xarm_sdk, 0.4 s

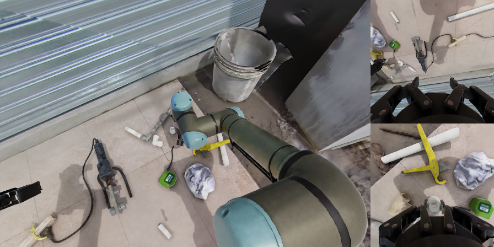R 522 -140 68, -2 0 -100, -86 50 1, 39. L 370 337 413, 46 1 -89, 0 100 1, 88. Camera 162 -28 899, 46 -16 -87, -33 -95 0
right.set_servo_cartesian([521.7, -140.1, 68.5, 179.2, -0.4, -120.3])
right.set_gripper_position(380)
left.set_servo_cartesian([370.4, 336.5, 413.0, 179.6, 27.7, 179.9])
left.set_gripper_position(850)

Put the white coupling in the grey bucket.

right.set_servo_cartesian([626.1, -204.6, 145.0, 184.4, 5.3, -140.4])
right.set_gripper_position(0)
